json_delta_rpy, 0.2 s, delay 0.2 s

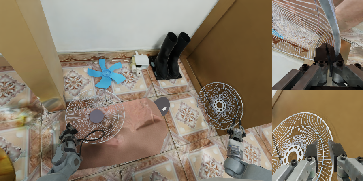R 317 -649 320, 87 -49 8, -42 -63 65, 17. L 404 347 94, 76 12 -64, -41 85 -34, 2. Camera 150 201 998, 45 -28 -85, -13 -96 25

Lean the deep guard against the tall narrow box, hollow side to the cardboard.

{"right": {"grip": 0.18}, "left": {"grip": 0.00}}
